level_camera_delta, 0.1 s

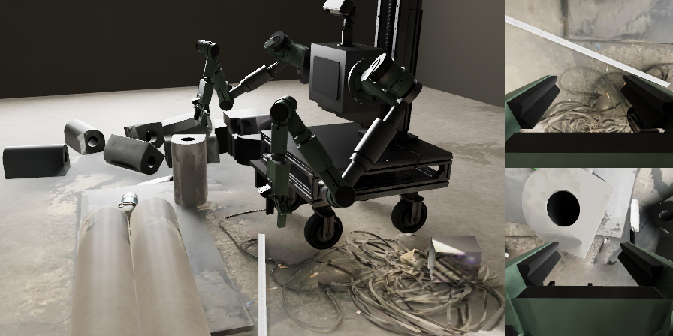R -243 583 2187, -23 97 -6, -41 -4 91, 75. L 68 653 1331, -3 100 0, -34 -1 94, 75. Camera 956, 0 34 94, 100 0 0

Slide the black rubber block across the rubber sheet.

R496499499496522496500
